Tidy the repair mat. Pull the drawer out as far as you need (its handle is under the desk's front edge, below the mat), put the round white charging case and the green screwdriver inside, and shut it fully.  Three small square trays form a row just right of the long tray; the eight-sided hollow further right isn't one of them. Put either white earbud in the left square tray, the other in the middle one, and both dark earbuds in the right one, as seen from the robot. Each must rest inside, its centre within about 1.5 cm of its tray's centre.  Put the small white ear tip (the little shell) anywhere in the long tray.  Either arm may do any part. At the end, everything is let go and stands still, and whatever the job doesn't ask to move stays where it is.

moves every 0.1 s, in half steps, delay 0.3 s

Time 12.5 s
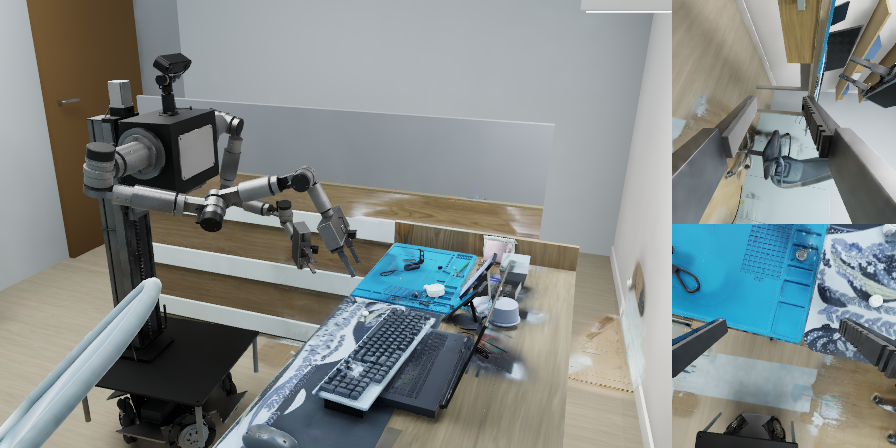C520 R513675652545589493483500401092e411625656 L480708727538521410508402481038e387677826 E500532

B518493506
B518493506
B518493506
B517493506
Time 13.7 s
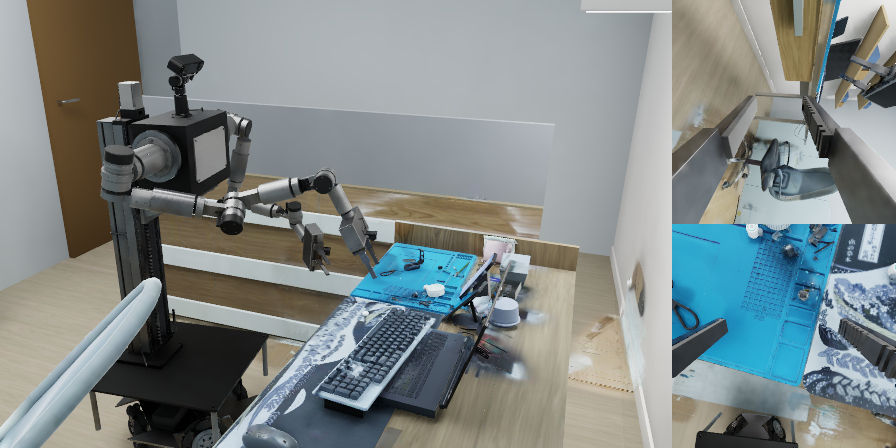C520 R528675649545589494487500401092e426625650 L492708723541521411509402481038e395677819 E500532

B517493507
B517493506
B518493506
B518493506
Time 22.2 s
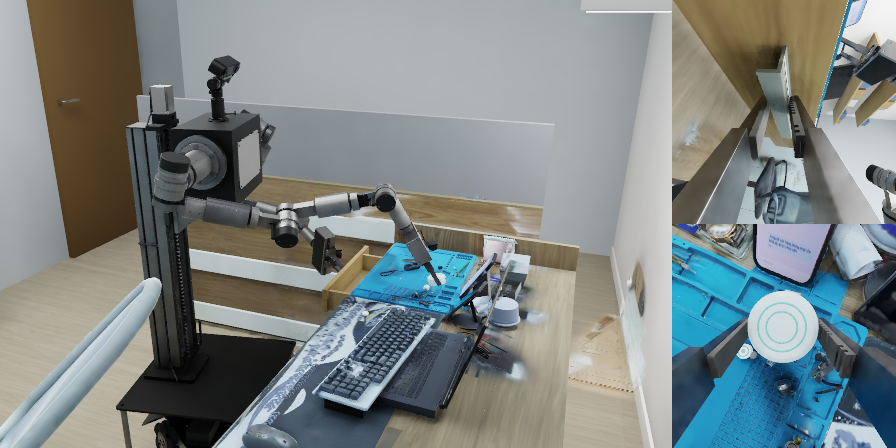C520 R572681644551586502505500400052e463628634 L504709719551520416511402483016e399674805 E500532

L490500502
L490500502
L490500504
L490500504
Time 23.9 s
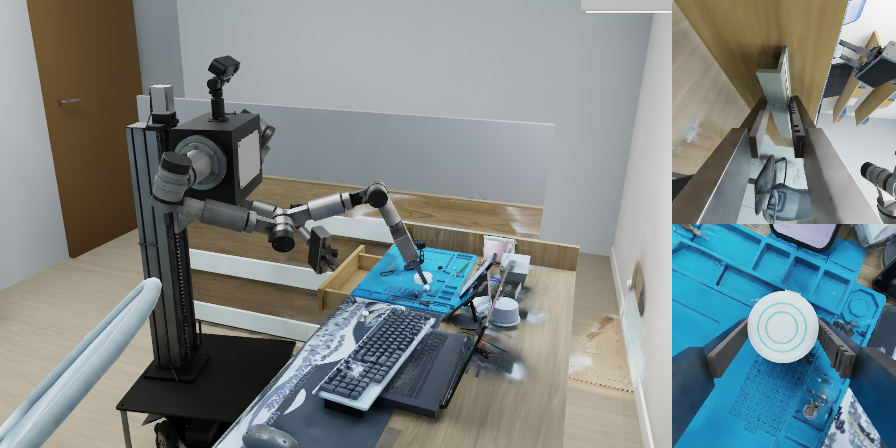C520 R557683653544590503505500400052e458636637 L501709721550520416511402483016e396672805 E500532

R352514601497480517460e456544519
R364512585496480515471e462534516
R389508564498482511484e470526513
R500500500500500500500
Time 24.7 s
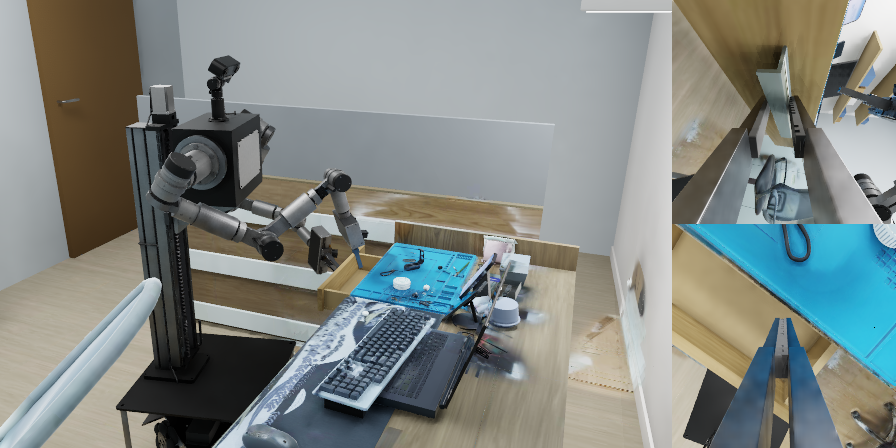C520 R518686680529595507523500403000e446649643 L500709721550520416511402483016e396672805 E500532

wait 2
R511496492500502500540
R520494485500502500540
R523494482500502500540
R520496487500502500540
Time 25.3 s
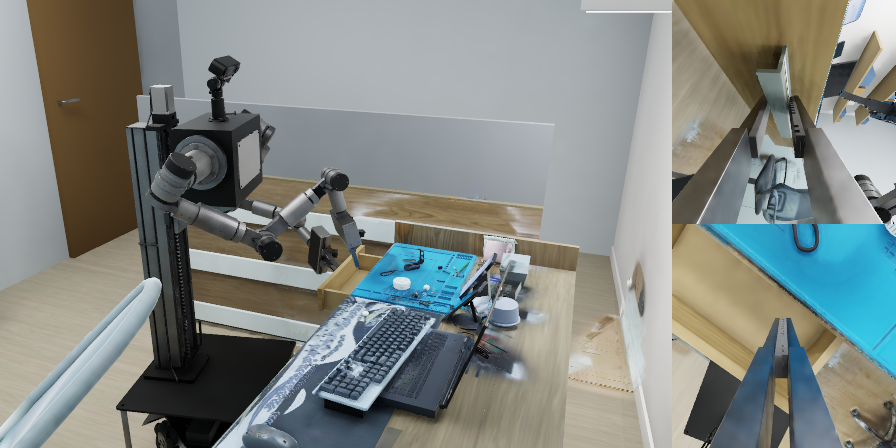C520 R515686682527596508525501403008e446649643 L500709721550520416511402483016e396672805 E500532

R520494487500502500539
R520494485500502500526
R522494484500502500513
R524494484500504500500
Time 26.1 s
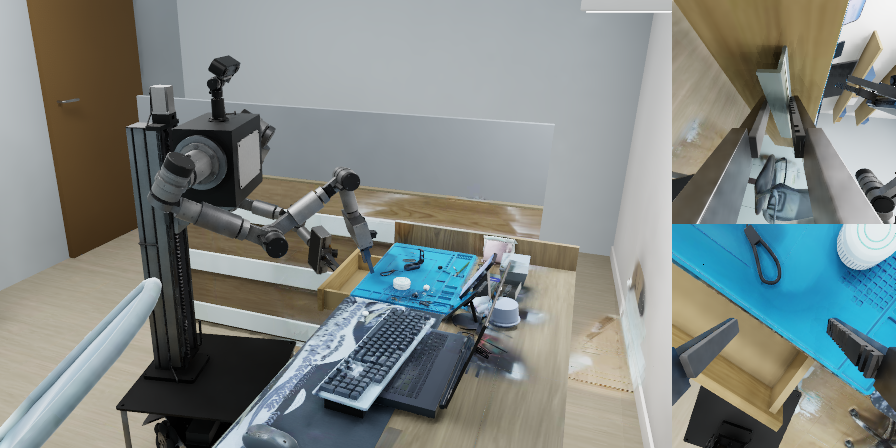C520 R524684675528596506521500402074e451645640 L500709721550520416511402483016e396672805 E500532

R524494484500504502500
R520494485
R520494485
R522494484500502500500
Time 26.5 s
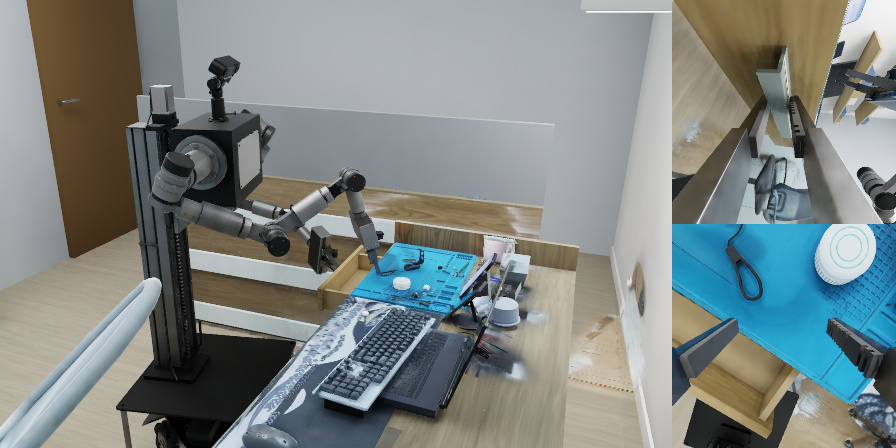C520 R529684672527596506519501402074e454642639 L500709721550520416511402483016e396672805 E500532

R524494484
R524492484500504500500
R522494484e507484505
R520494485e505486507
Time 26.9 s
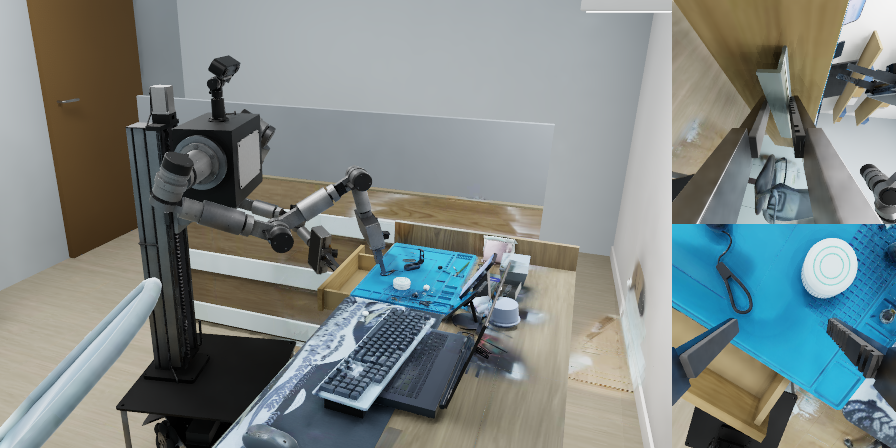C520 R534683669527596506518501402074e456639638 L500709721550520416511402483016e396672805 E500532

R516494487500502500500
R515494490
R515496490
R513496492500502500500
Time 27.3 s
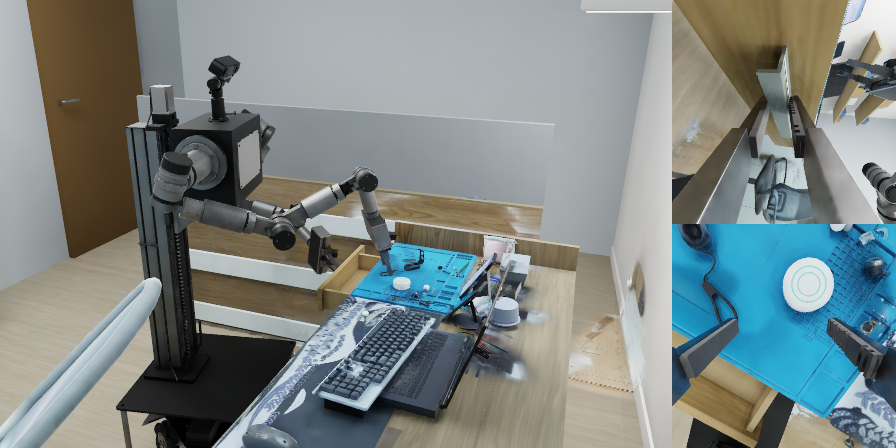C520 R538682665527596505516501401074e458636638 L500709721550520416511402483016e396672805 E500532

R513496492
R511496492
R509498493
R507498495e499492508
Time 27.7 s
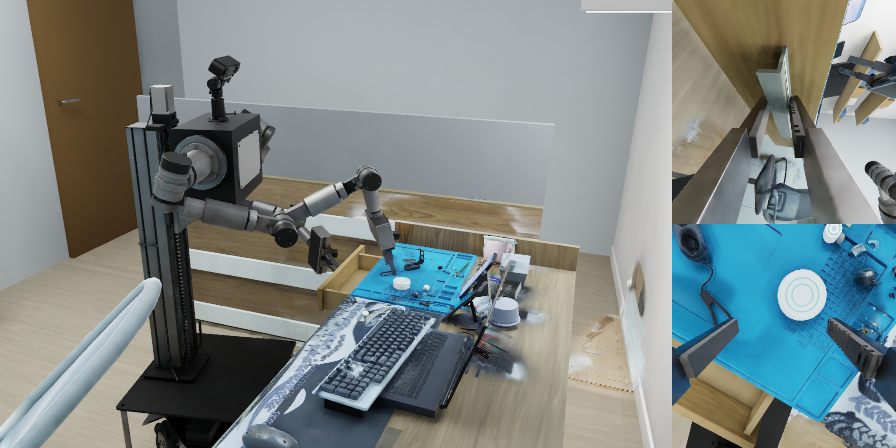C520 R540681664527596505516501401074e460634637 L500709721550520416511402483016e396672805 E500532

R507498495500502500500e500490510
R508498497
R507496495
R507496495
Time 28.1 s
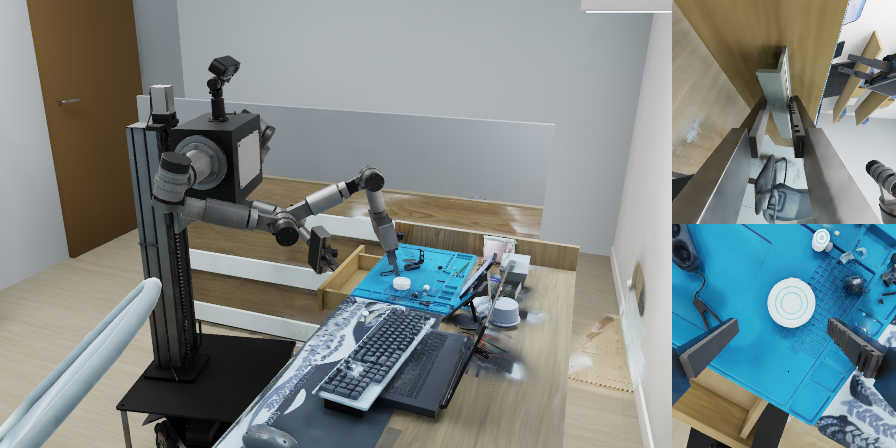C520 R542681662527596505514501401074e461633637 L500709721550520416511402483016e396672805 E500532

R507498495
R507498495500502500500
R507498495
R507496495
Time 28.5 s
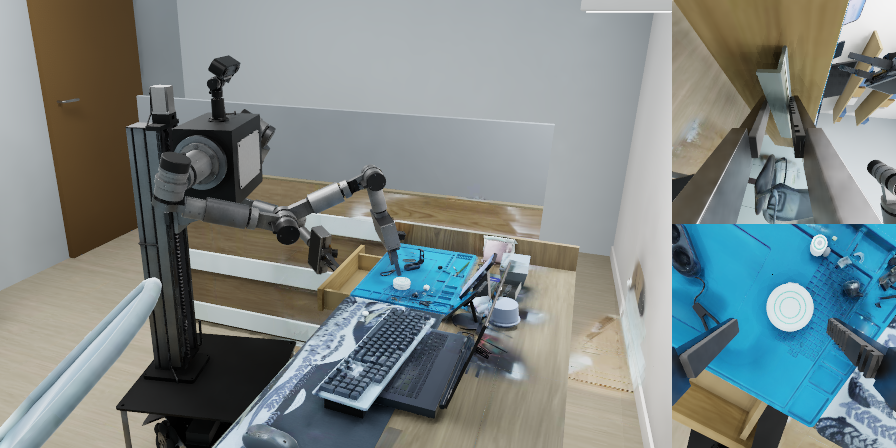C520 R544680662527596505514501401074e461631637 L500709721550520416511402483016e396672805 E500532

R507496495
R507498495e501488508
R506500497e500492510
R502500500
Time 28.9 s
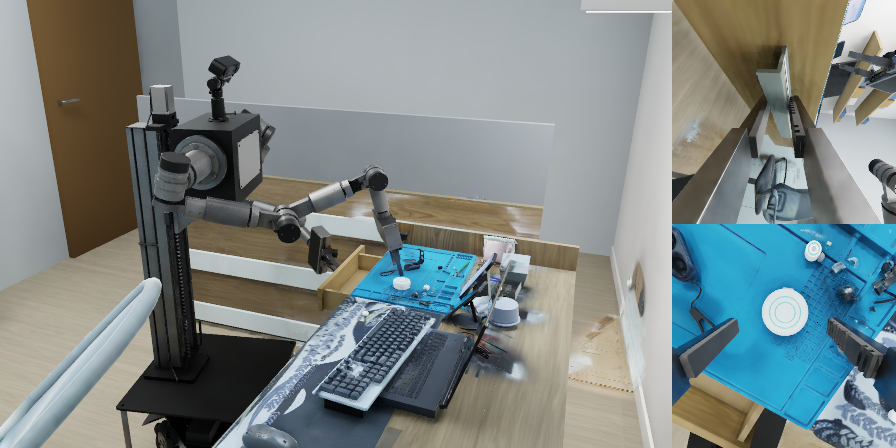C520 R545680660527596504514500401074e462630637 L500709721550520416511402483016e396672805 E500532

hold
hold
hold
R505508503
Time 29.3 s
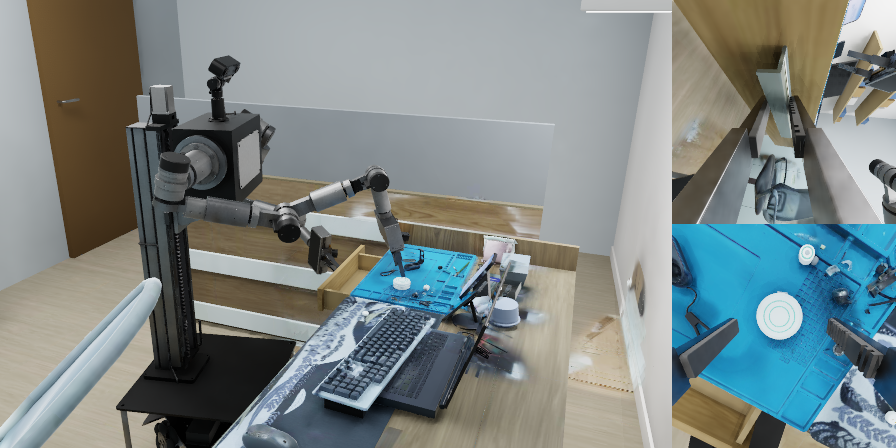C520 R546680659527596504513501401074e462629637 L500709721550520416511402483016e396672805 E500532

R509520505
R509520505
R507520503
R505524503
R504528501
R502520500
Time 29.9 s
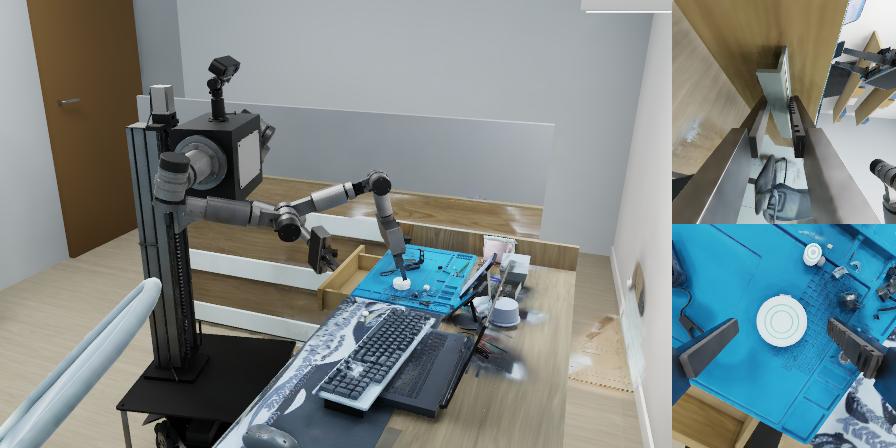C520 R548684661527596504514500401074e462629637 L500709721550520416511402483016e396672805 E500532

R500520500
R500524500
R500526500
R500516500
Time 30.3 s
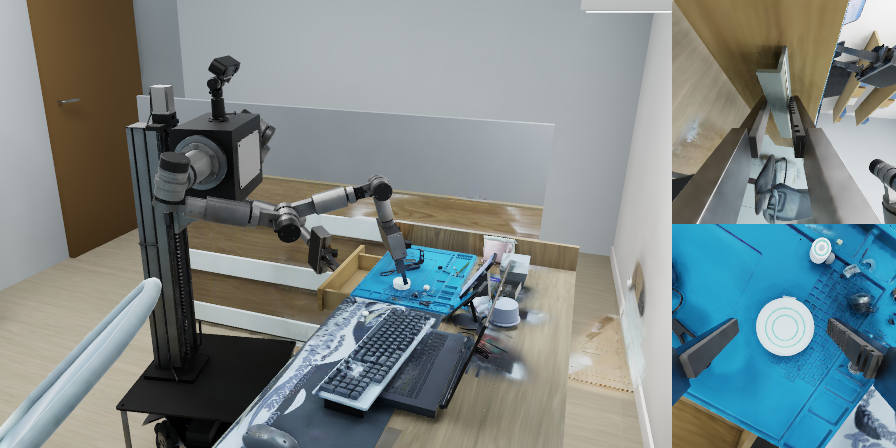C520 R549688661528596504514500401074e462629637 L500709721550520416511402483016e396672805 E500532

R500510500
R500508500e496498511
R500506500500502500492e498496511
R498502500500502500492
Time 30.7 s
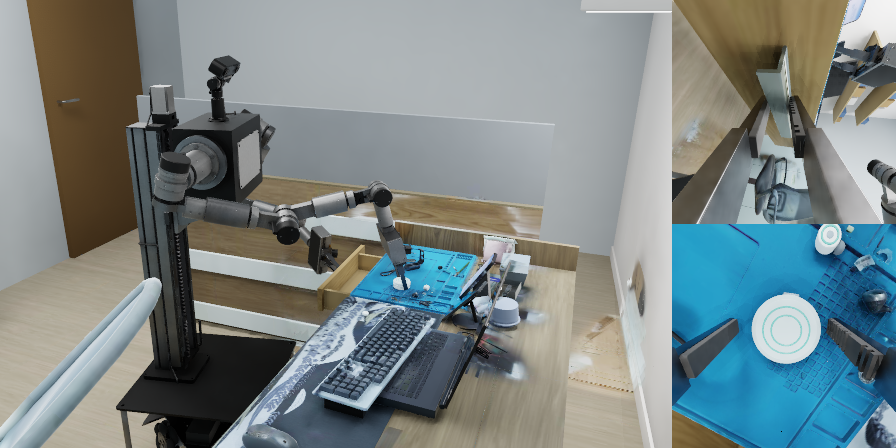C520 R549692662528596505514501401074e462630637 L500709721550520416511402483016e396672805 E500532

R500498500500500500484
R500500500500500500484
R500500500500500500484
R500500500500500500484
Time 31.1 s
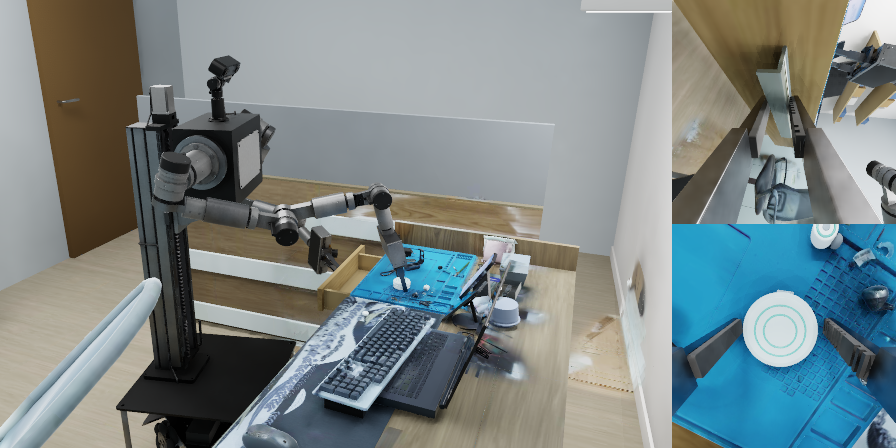C520 R549693660527596504513500401061e461630638 L500709721550520416511402483016e396672805 E500532

R500498500500500500484
R500498500500500500492
R500500500500500500492
R500488500500500500492
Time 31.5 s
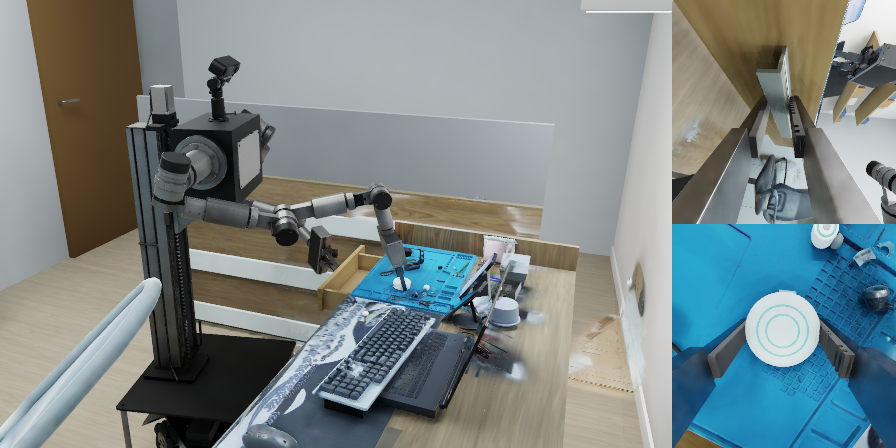C520 R549693660527596504513501401052e461630638 L500709721550520416511402483016e396672805 E500532

R500476500
R500472500
R500472500
R500472500
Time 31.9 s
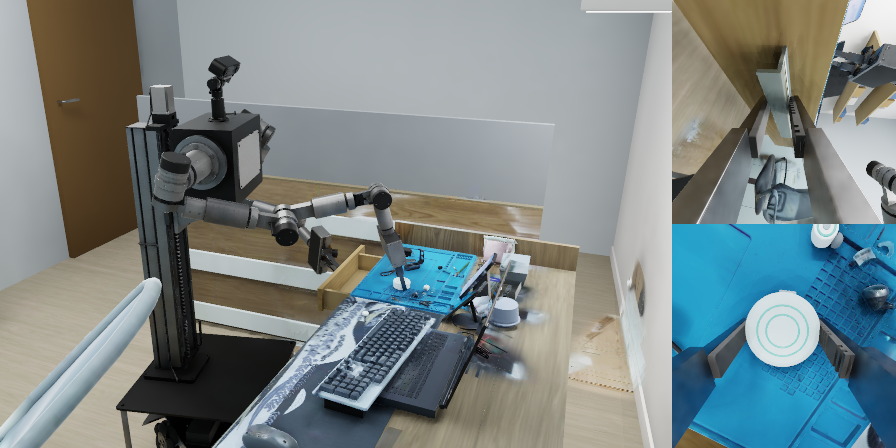C520 R549692661527596504513500401052e461630638 L500709721550520416511402483016e396672805 E500532

R500472500
R502470500
R502478502
R500490502
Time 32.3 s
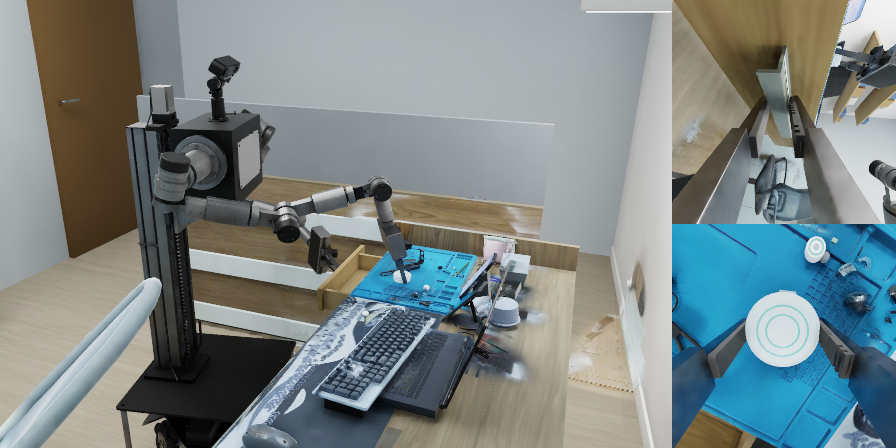C520 R549686660527596504513500401052e462628638 L500709721550520416511402483016e396672805 E500532

hold
hold
hold
hold
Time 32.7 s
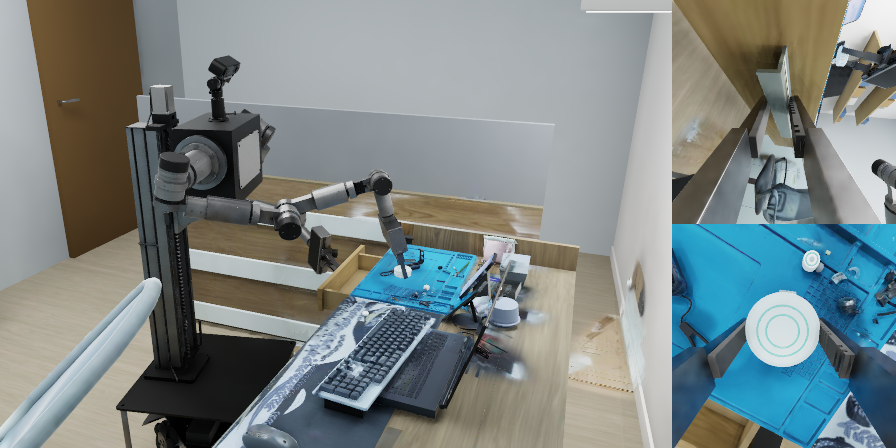C520 R549683661528596504513500401052e462627638 L500709721550520416511402483016e396672805 E500532

R496500501e498504500
R480504511500502500490e488522504
R458510529e475544510
R433514551498498498490e463560512
R408516573498492498490e454568513
R389518589500484500490e450566514
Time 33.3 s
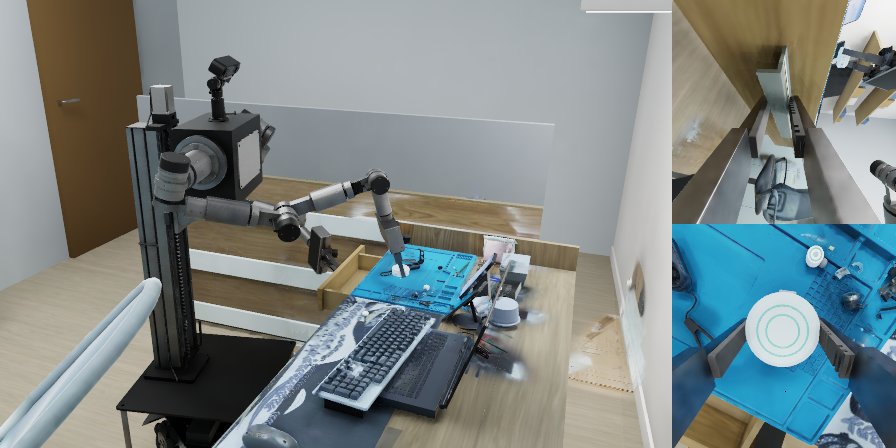C520 R545683663528596504512500401052e460632639 L500709721550520416511402483016e396672805 E500532

R381518590502480502490e451558512
R391516576501482504490e459544509
R427512548500488502490e475524506
R473504519e488510502
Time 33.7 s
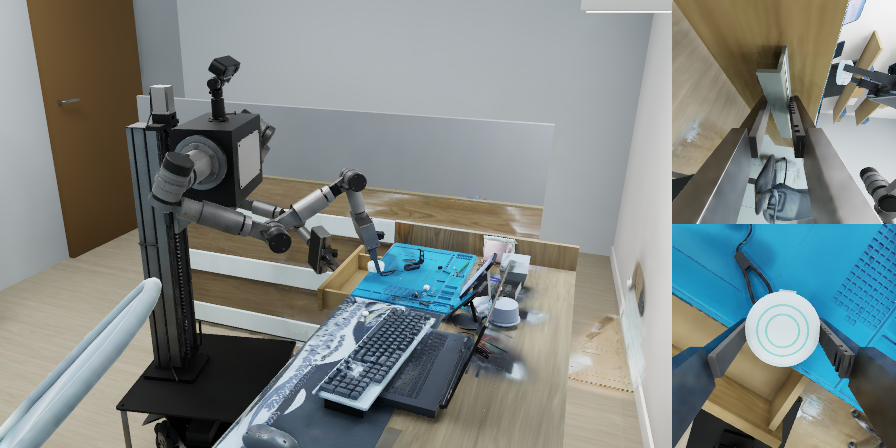C520 R523686680528596506521500402052e451644642 L500709721550520416511402483016e396672805 E500532

R495500505
hold
hold
hold
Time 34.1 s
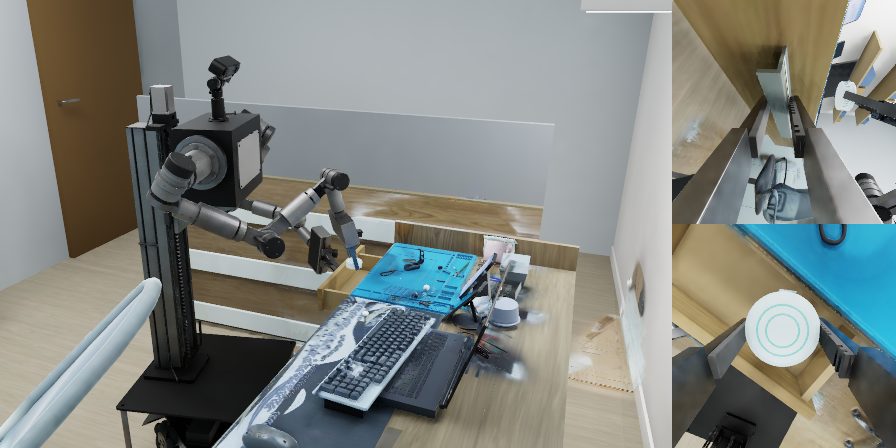C520 R512688687526596508527501404052e446649643 L500709721550520416511402483016e396672805 E500532

L500500500500500500530
L500500500500500500530
L500498500500500500523
L500500500500500500510
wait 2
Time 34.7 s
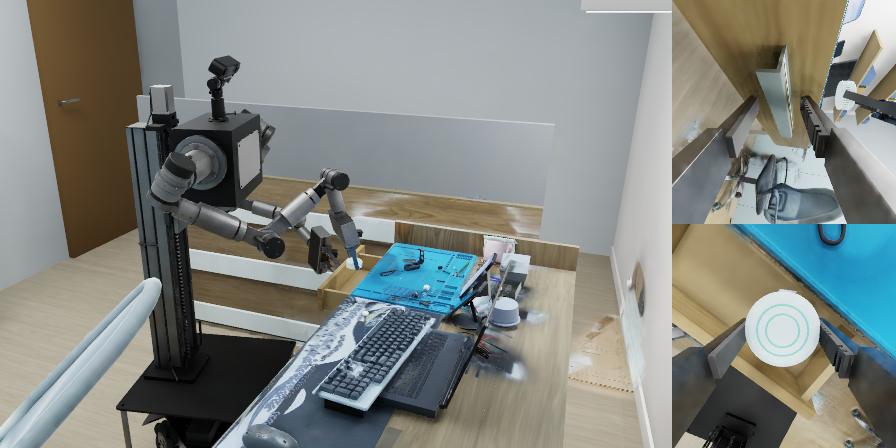C520 R513688687526596508527501404052e446649643 L500709721550521416511402482045e396672805 E500532

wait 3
R500508500 L491496506
R500518500 L480496511
R502522500 L474496512
R500520500 L478498512
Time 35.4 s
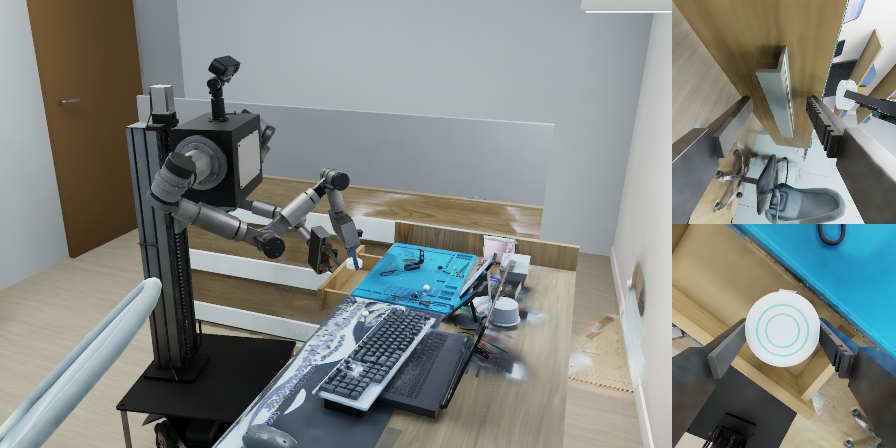C520 R513688688527596508527501404052e446649643 L500709721550521416511402482045e395672806 E500532

R498520500 L487486506501502504500
R500522498 L494476503503506508500
R500522498 L496474501505510507500
R500522500 L494474501505510505500
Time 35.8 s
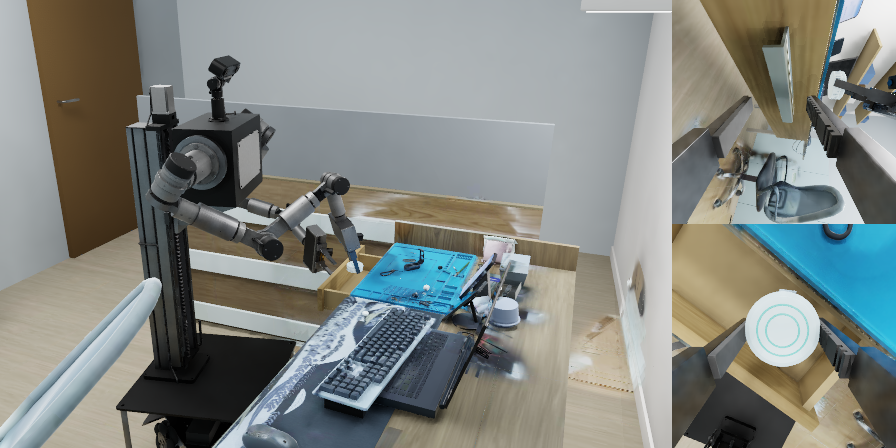C520 R513693688527596509527501404052e445651642 L496707723550521416512402483045e392671807 E500532

R500520500 L496474501505508505500
R500520500 L500474500507508507500
R500522500 L502472498507508505500
R500522500 L502472498507508505500
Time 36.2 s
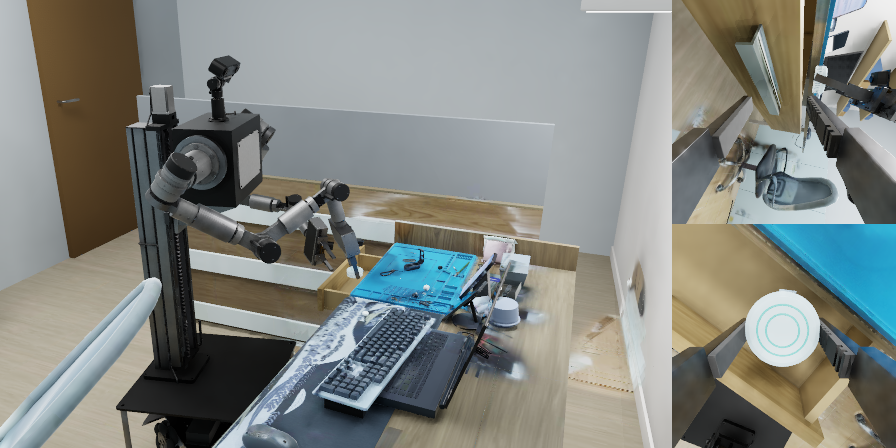C520 R513697687527596509527501404052e443652642 L495702724543526414517404479045e394671811 E500532

R498522500 L502472498507508507500
R498522500 L504472497507508507500
R500522500 L506474497509508505500
R500520500 L505474495511508504500
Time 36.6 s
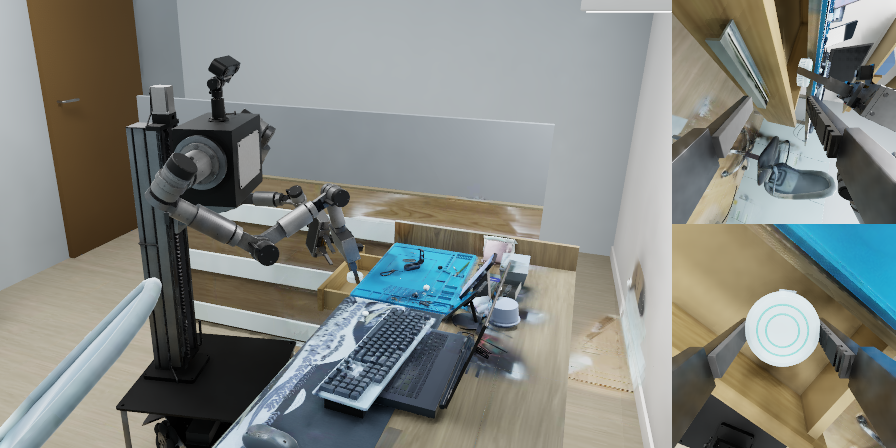C520 R513702688527596509527501404052e442654641 L495696723536533413520406473045e399672811 E500532

R500522498 L505472495511508506500
R500522500 L507470495509508507500
R500520500 L507472495509508507500
R500520500 L509474493513508504500
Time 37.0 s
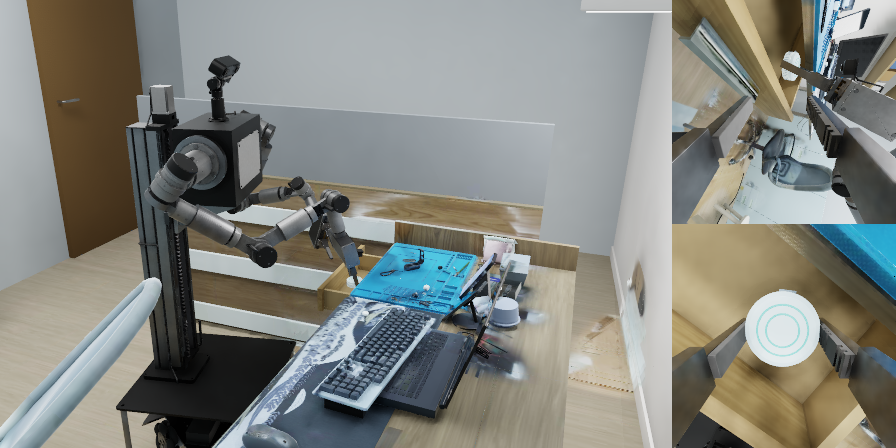C520 R513706688527596509527501404052e441655641 L495691722529541413523409465045e408674811 E500532

R500522500 L511476492517508503500
R498524500 L513474492517508503500
R500524498 L513474492517508503500
R500516498 L509480493511506502500
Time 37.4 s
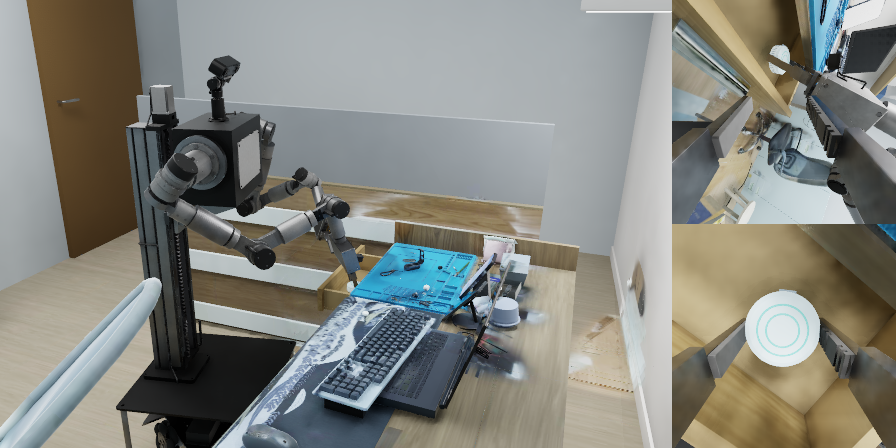C520 R513711688527596509527501404052e440656640 L497685720521550416525414455045e421676810 E500532

R500508500 L511482492512504500500
R500504500 L513482490520504501500
R500504500 L516480487522506501500
R500504500 L515484490516506499500
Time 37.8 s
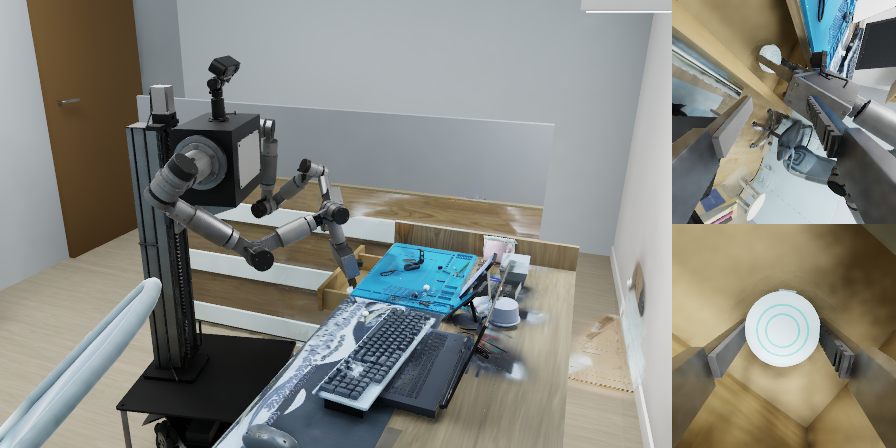C520 R513715687527596509527501404052e439657640 L498682719516560421526421445045e436675807 E500532

R500502500500500500516 L517486489520504499500
R500500500500500500516 L518488487528504498500
R500500500500500500510 L518486487524504496500
L520492487526504498487
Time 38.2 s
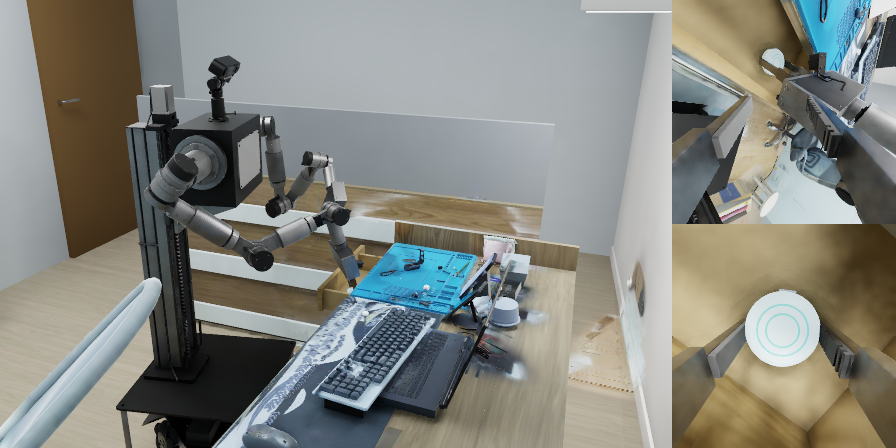C520 R513715688527596509527501404057e439657640 L501679717513571431524430432045e452672802 E500532

L522496484532504497487
L516494487522502497493
R500488500 L513496490518502499500
R498476500 L513502492524502500500
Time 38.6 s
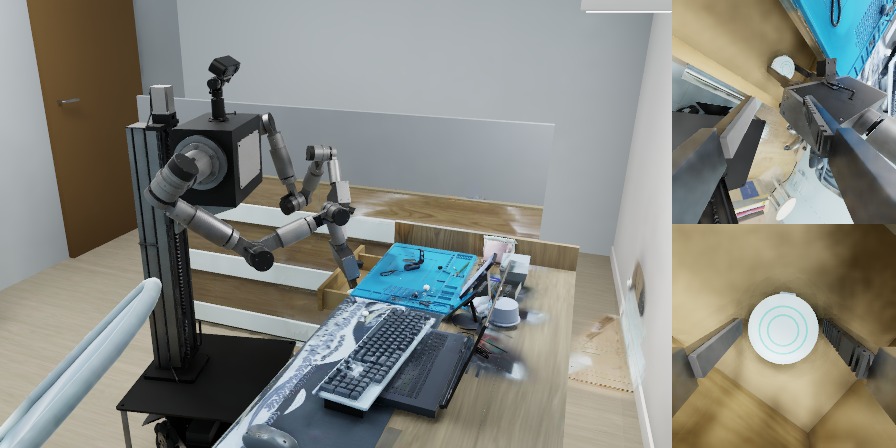C520 R513715688527596509527501404067e439657640 L505677714513584447520445419034e466665793 E500532

R498470500 L515502490526502498500
R500480500 L509500493514502500500
R502482500 L505500495510502500500
R500476500 L506504497512502502500
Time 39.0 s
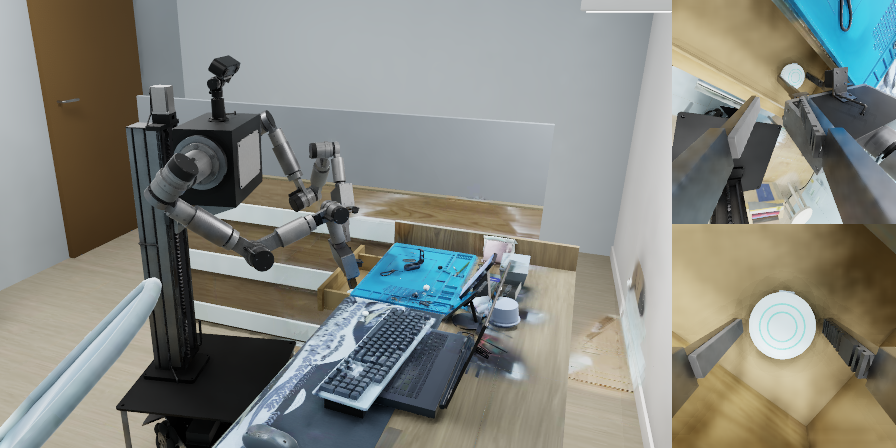C520 R513713687527596508527501404067e439657640 L508678712512591461519459411032e475658785 E500532

R500470500 L505504495514502502500
R500470500 L505504495514500502500
R502472502 L507504495512500502500
R502476502 L505502495510502500500
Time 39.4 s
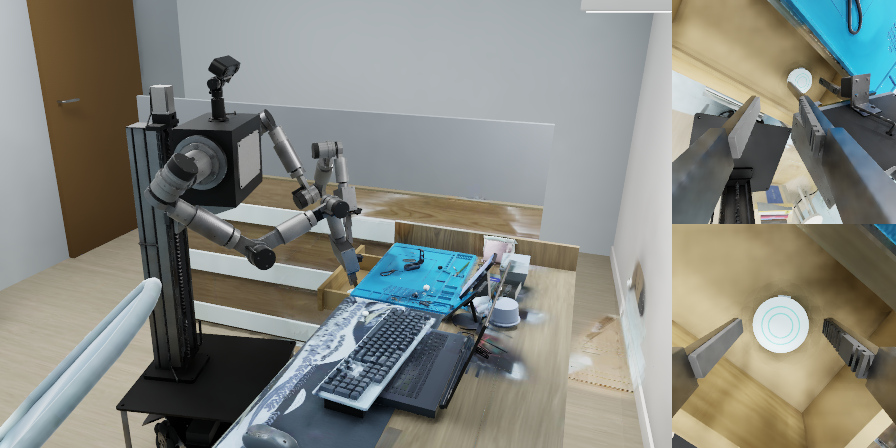C520 R513708687527596508527501404067e440656640 L509679711511595470518468407032e479654780 E500532

R500478500 L504502497511502502500
R500478500 L504504497511502502500
R500480500 L503504495509500503500
R500482500 L504504497509500503500
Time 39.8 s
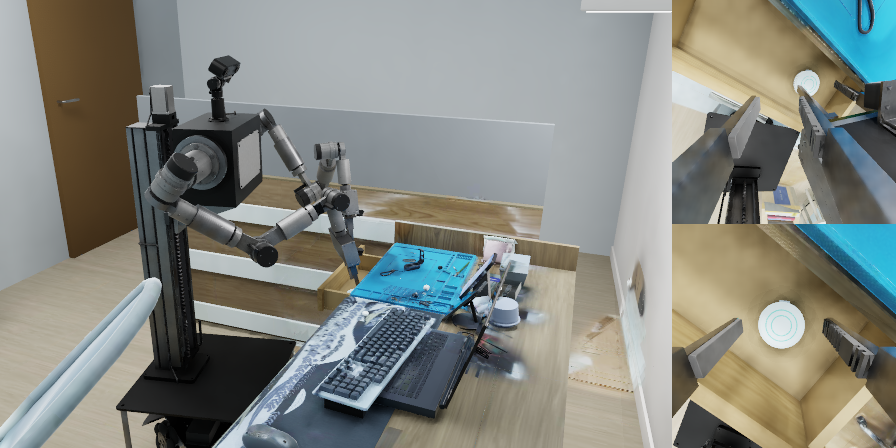C520 R513703687527596508527501404067e442654641 L510680710509597478519477405032e481650775 E500532

R500482500 L504504497509502503500
R500484500 L502504498507502503500
R500486500 L502502498506500501500
R500488500 L502502498506500501500
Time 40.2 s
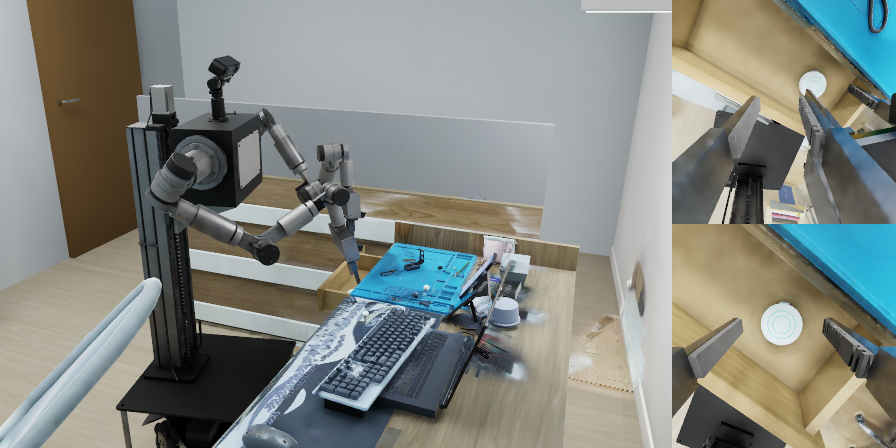C520 R513699687527596508527501404067e443653641 L511681710507598484518483403032e483647772 E500532

R500488500 L502502498504500501500
R500490500 L502502500504500501500
R500492500
R500492500 L500502498504502501500
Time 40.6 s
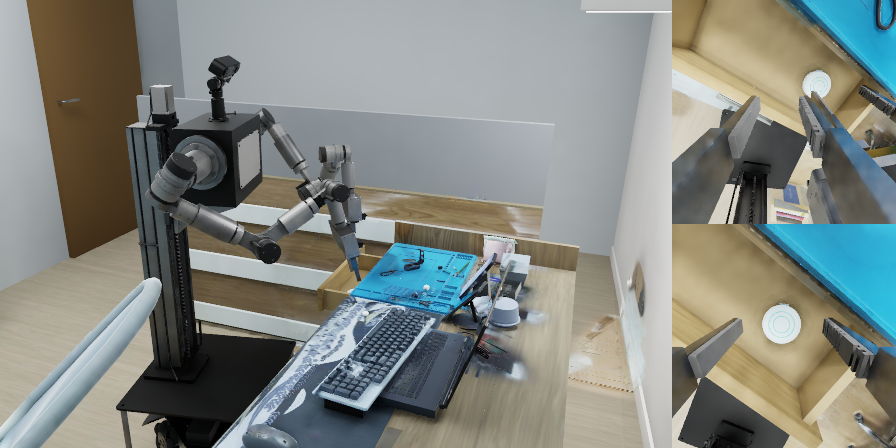C520 R513696687527596508527500404067e444652642 L511682710506599488518487403032e484645770 E500532

R500492500 L502504498507502503500e497494482
R500490500 L502502498505500503500e495494483
R500490500 L502502500505500503500
R500490500 L502502500507500503500
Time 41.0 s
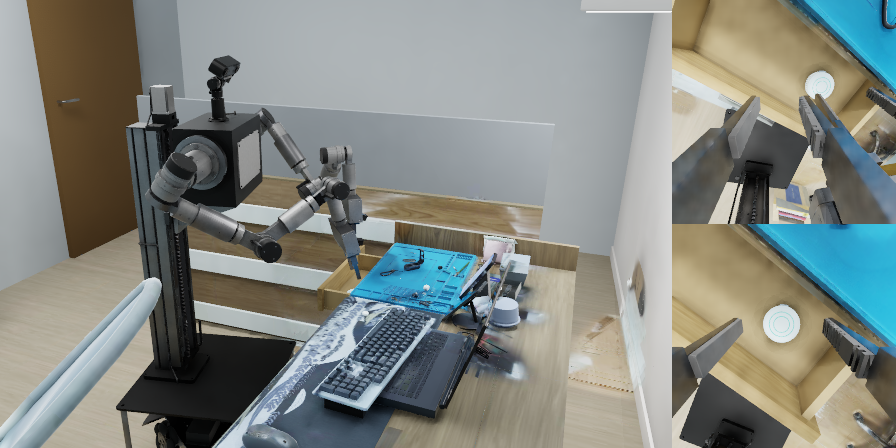C520 R513695687527596508527500404067e444652642 L511683709504600492517492402032e484644768 E500532

R500492500 L502502498
R500492500 L502502498504500501500
R500490500 L502504500507500503500
R500490502 L502504500507502503500
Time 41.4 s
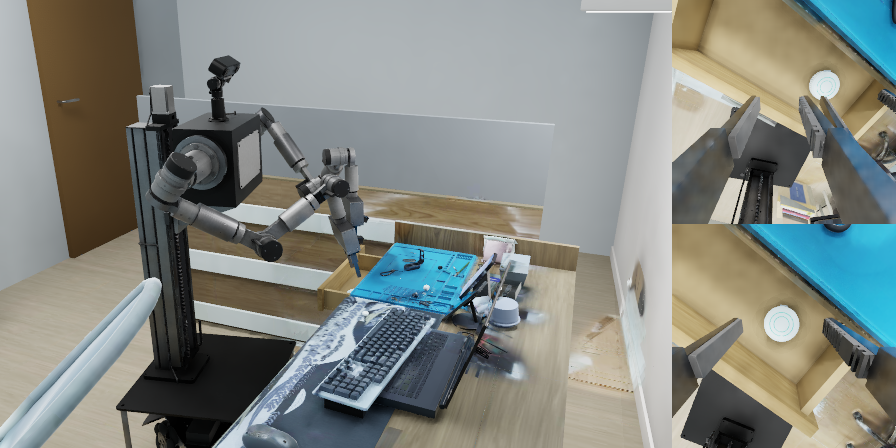C520 R513693687527596508527500404067e445651642 L512683709503600496518495402032e484642765 E500532

R500494500 L500502498
hold
hold
hold
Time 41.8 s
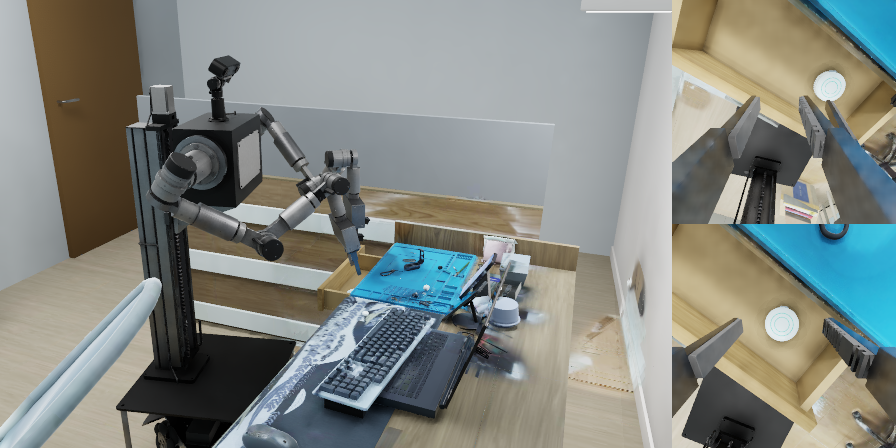C520 R513692687527596508527500404067e446650642 L512684709501600500517500401032e484640764 E500532

hold
R500498488
R501496478
R500496472
R500498476
R502496475
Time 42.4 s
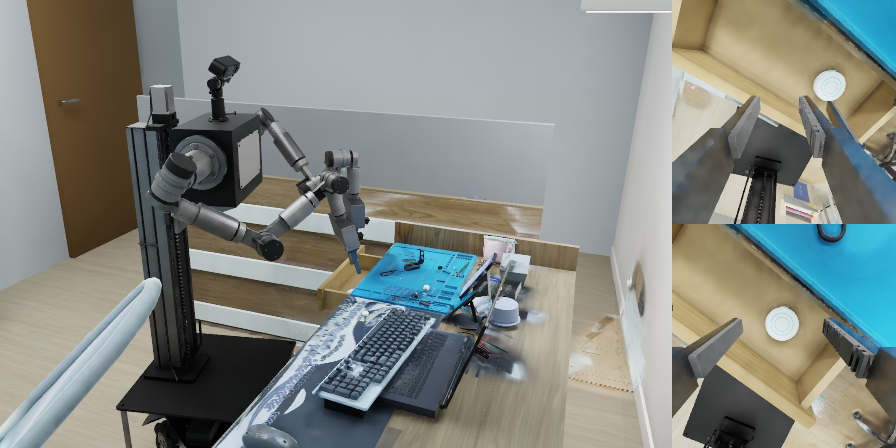C520 R514690685527596508527501404067e446651641 L512684709501600500517500401032e485640763 E500532

R504494473
R504494471
R504494473498500502500
R504494475
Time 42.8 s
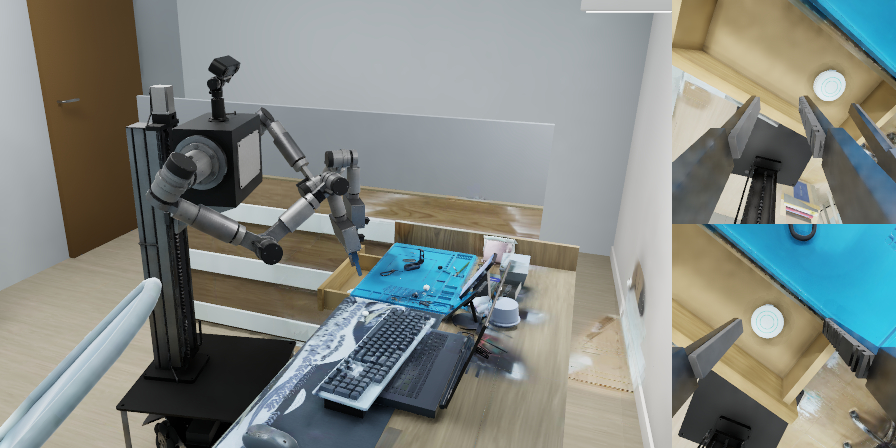C520 R514689679528596508526500404067e446652638 L512684709501600500517500401032e484640763 E500532

R506490475500502500500
R508490474500504502500
R508490474
R508488474500502500500
